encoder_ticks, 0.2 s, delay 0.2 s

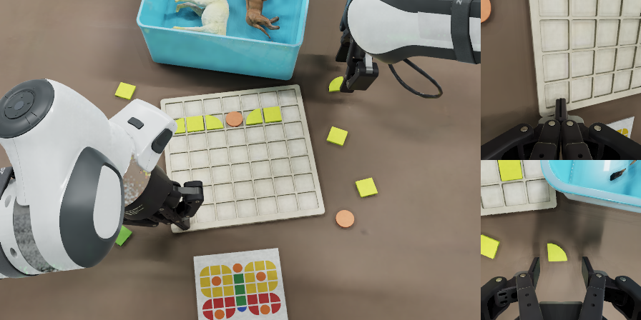R joints -11 33 38 -103 -16 131 -61, 587 -117 26, -3 13 -99, 99 10 -2, 54. L joints -20 -8 -28 -156 -52 160 -7, 330 104 19, 7 -36 -93, 16 -92 37, 0. Camera -2 1 860, 46 3 -89, 7 -100 0
1922,2421,2480,871,1864,3537,1355,54,1818,1955,1727,270,1451,3873,1970,0

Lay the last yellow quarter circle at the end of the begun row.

1916,2425,2486,847,1851,3573,1339,54,1808,1970,1725,267,1419,3890,1988,0
